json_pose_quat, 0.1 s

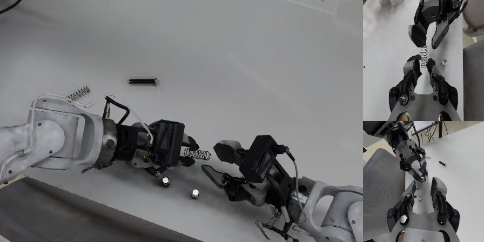R 390 -28 147, 15 96 -23, 95 -20 -23, 39. L 391 16 128, 27 -84 -48, -96 -18 -22, 15. Camera 237 -25 926, 25 9 -96, 34 -94 0
{"right": {"position": [0.390, -0.028, 0.147], "rotation": [0.457, -0.650, -0.438, -0.421], "gripper": 0.039}, "left": {"position": [0.391, 0.016, 0.128], "rotation": [0.246, 0.625, -0.590, 0.449], "gripper": 0.015}}

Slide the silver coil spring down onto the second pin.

{"right": {"position": [0.390, -0.019, 0.146], "rotation": [0.456, -0.650, -0.439, -0.421], "gripper": 0.040}, "left": {"rotation": [0.246, 0.625, -0.589, 0.449], "gripper": 0.000}}
